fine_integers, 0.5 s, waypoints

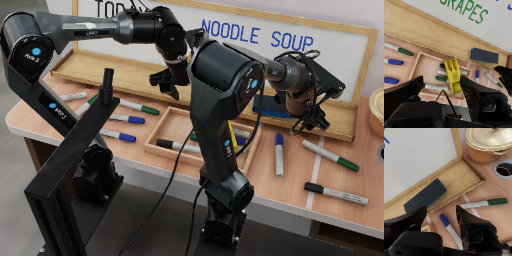R 300 -239 96, 57 -3 -82, -42 -87 -26, 66. L 222 2 151, 37 -13 -92, 32 -91 25, 81. Camera -516 -281 765, 68 27 -68, 36 -93 0
30009,-23910,9647,-27888,7525,-8794,6580,22196,232,15052,28490,5378,5165,8064

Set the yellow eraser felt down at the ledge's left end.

30269,-24064,9770,-27826,7493,-8759,6510,21422,-7787,11513,30222,8755,4233,7982
